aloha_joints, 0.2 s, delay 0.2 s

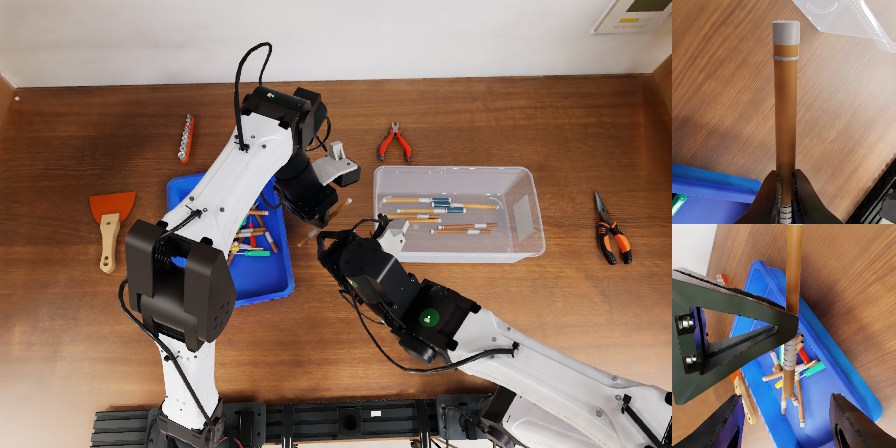R joints 51 76 43 -4 12 91, 274 29 171, 65 47 -59, -39 -45 -80, 43. L joints -24 121 112 -86 21 28, 330 44 141, -27 -28 -92, -71 -59 39, 7. Camera 67 30 794, 37 -2 -93, -3 -100 1
[-0.418, 2.115, 1.948, -1.509, 0.362, 0.487, 0.07, 0.895, 1.329, 0.757, -0.069, 0.215, 1.584, 0.46]

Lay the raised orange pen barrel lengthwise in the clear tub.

[-0.427, 2.070, 1.962, -1.507, 0.382, 0.476, 0.00, 0.917, 1.429, 0.746, 0.098, 0.237, 1.543, 0.47]
